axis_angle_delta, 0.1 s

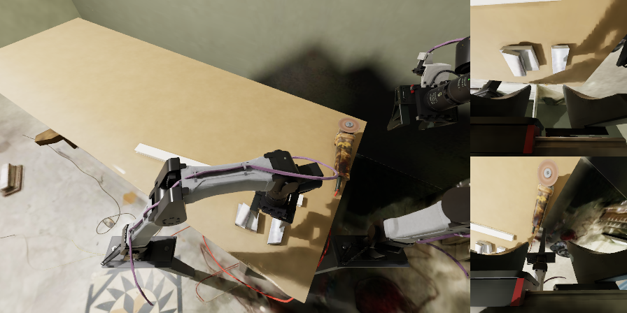R 276 -431 314, 47 -1 -88, 0 -100 1, 87. L 69 -41 118, 2 -5 -100, -38 -92 4, 72. Camera -123 59 738, 57 1 -82, 0 -100 -1

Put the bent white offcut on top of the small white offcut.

right position: 0.0 0.0 0.0
left position: -0.8 -3.2 -3.5; rotation: 0.52 -0.67 0.53 3.8
